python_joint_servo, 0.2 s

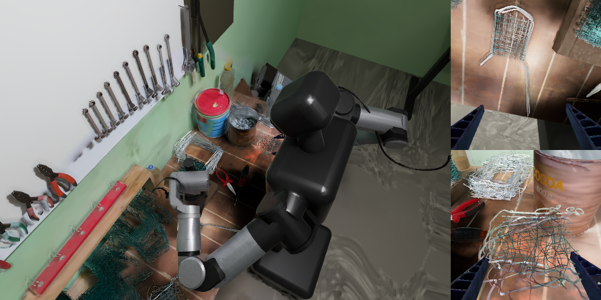R joints 65 -34 8 -124 11 -20 -64, 155 -263 120, 88 24 -40, 26 -97 0, 96. L joints -41 64 -28 -124 77 105 15, 286 234 198, -1 0 -100, 26 -97 0, 98. Camera 41 475 1211, 25 -46 -85, -88 -48 0
right.servo_j([1.126, -0.588, 0.131, -2.171, 0.198, -0.351, -1.117])
right.gripper.move(0.096)
left.servo_j([-0.718, 1.115, -0.484, -2.167, 1.341, 1.834, 0.269])
left.gripper.move(0.098)

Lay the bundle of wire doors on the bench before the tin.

right.servo_j([1.005, -0.562, 0.200, -2.055, 0.222, -0.285, -1.124])
right.gripper.move(0.080)
